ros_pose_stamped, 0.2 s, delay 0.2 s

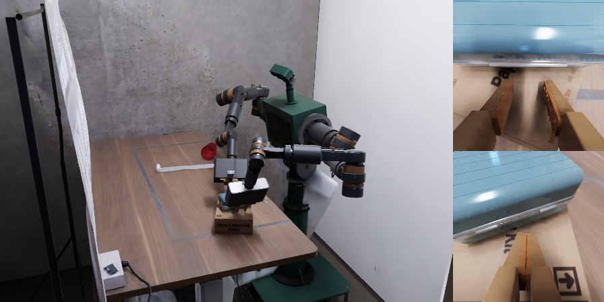R 445 305 87, 29 71 -64, 92 -39 0, 0. L 449 429 84, -2 -50 -86, -100 2 1, 24. Camera 963 1675 803, -32 -88 -34, -94 34 0
right_pose: {position: {x: 0.4448, y: 0.3051, z: 0.0866}, orientation: {x: -0.755, y: -0.502, z: -0.351, w: 0.235}}
right_gripper: {position: 0.0000}
left_pose: {position: {x: 0.4489, y: 0.4289, z: 0.0843}, orientation: {x: 0.676, y: -0.690, z: 0.178, w: 0.190}}
left_gripper: {position: 0.0242}

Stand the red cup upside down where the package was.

right_pose: {position: {x: 0.4313, y: 0.2163, z: 0.1171}, orientation: {x: -0.758, y: -0.499, z: -0.349, w: 0.234}}
right_gripper: {position: 0.0150}
left_pose: {position: {x: 0.4498, y: 0.4440, z: 0.1515}, orientation: {x: 0.676, y: -0.689, z: 0.181, w: 0.188}}
left_gripper: {position: 0.0405}
